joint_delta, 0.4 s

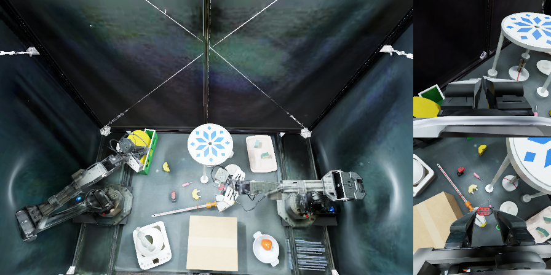R joints -2 -13 28 -17 44 33, 54 -83 192, 23 49 -84, 90 -43 -1, 40. L joints 42 -52 53 7 25 -8, 204 262 270, 62 -64 -45, -71 -70 1, 0. Camera -204 -2 1250, 43 0 -90, 1 -100 1

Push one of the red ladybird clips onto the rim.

R496601332477571548460 L500502499499500500500
